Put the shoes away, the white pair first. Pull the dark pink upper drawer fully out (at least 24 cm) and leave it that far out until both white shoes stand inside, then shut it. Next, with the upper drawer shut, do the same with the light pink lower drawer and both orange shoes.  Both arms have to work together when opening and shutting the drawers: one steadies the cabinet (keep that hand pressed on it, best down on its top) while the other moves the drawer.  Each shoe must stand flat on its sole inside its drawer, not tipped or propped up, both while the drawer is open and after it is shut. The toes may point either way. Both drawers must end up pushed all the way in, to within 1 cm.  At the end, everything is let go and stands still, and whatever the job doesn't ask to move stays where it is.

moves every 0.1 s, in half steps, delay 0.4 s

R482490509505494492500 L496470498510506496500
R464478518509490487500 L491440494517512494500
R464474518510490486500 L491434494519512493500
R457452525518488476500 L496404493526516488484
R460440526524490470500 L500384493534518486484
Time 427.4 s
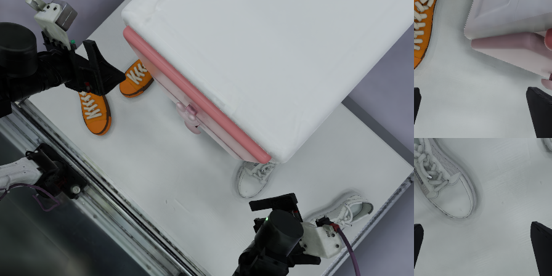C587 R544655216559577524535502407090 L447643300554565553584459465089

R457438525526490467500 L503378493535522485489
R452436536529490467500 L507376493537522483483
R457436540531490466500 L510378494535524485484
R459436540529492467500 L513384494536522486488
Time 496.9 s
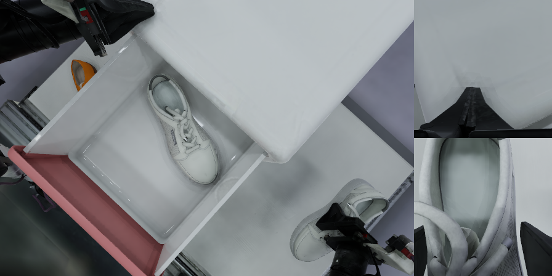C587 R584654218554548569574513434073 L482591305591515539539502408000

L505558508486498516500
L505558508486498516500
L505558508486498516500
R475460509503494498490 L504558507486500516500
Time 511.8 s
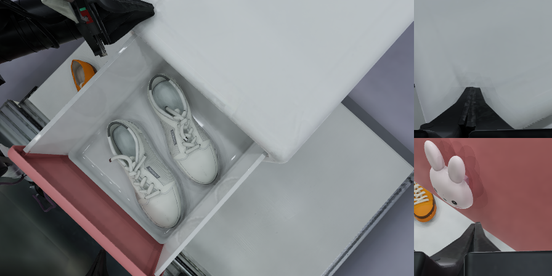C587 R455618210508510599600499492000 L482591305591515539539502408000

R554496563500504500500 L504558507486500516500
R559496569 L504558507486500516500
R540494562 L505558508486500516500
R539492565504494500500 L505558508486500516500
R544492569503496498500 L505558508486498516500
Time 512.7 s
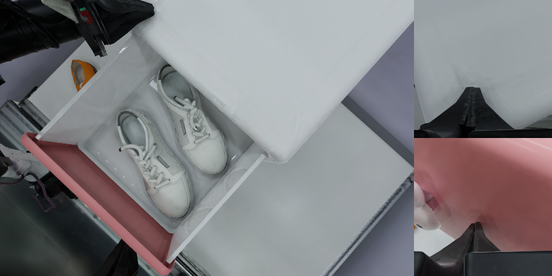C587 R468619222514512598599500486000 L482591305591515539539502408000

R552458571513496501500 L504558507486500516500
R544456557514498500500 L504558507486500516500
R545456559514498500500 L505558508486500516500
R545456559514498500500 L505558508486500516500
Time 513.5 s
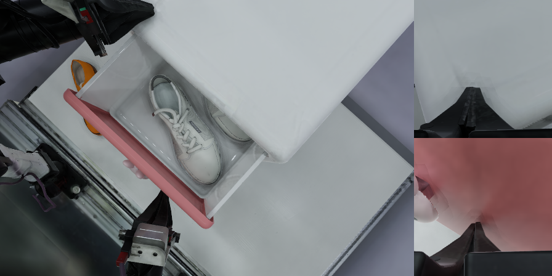C587 R483624240517518597599499483000 L482591305591515539539502408000

R556446569518498498500 L504558507486500516500
R552446559519500497500 L504558507486500516500
R545448552518500495500 L504558507486500516500
R538448545518498495500 L505558508486500516500
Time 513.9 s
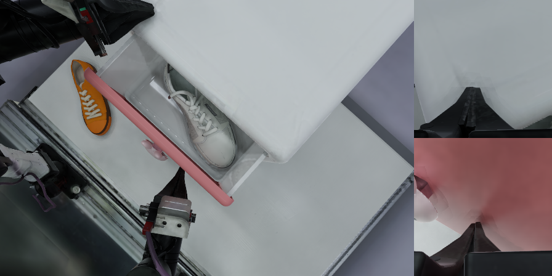C587 R491625249518519596598500481000 L482591305591515539539502408000

R534446542518498495500 L505558508486498516500
R536446538518500495500 L505558508486498516500
R530448533517500494500 L505558508486498516500
R527448528517498494500 L504558507486500516500
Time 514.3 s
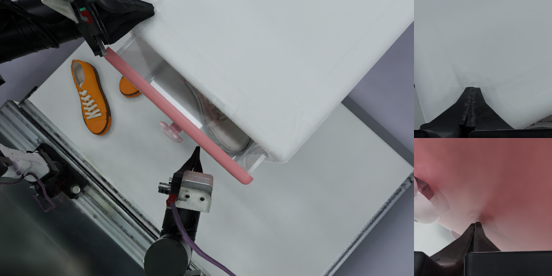C587 R498625257520519596598501480000 L482591305591515539539502408000

R525448524517498494500 L504558507486500516500
R525448524518498495500 L504558507486500516500
R527448523518500495500 L505558508486500516500
R527448523517500494500 L504558507486500516500
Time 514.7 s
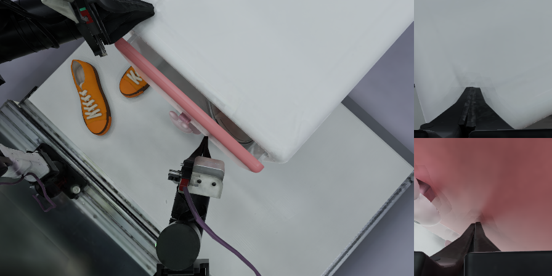C587 R501625261520519596598501479000 L482591305591515539539502408000

R522448519517500494500 L505558508486500516500
R520448516517500494500 L505558508486498516500
R516448511517500494500 L505558508486498516500
R515448509517500494500 L505558508486498516500
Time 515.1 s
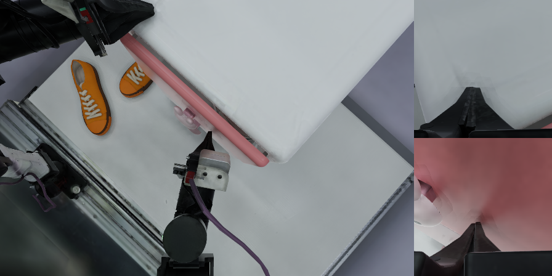C587 R503625264520519596598501479000 L482591305591515539539502408000

R515450509517500494500 L504558507486500516500
R515450509517500494500 L504558507486500516500
R515452509517500496500 L504558507486500516500
R516456506515502498500 L505558508486500516500
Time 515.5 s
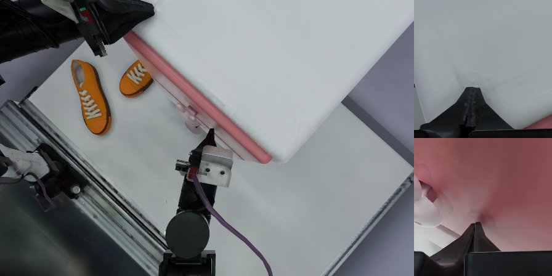C587 R504625265521519596598501479000 L482591305591515539539502408000

R516460506515502498500 L504558507486500516500
R518466505512504497500 L505558508486498516500
R518472505512506497500 L505558508486498516500
R519472504512506497500 L505558508486498516500
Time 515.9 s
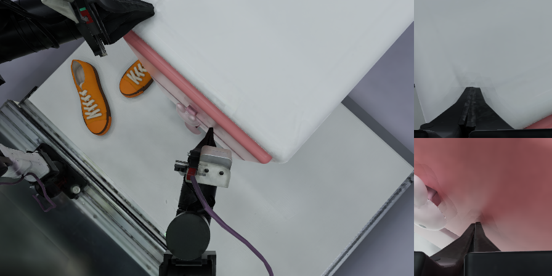C587 R503623265519517597598501481000 L482591305591515539539502408000

R519472504511508498500 L504558507486500516500
R519474504511508498500 L504558507486500516500
R499482484511510498500 L504558507486500516500
R481492462511514498500 L505558508486500516500
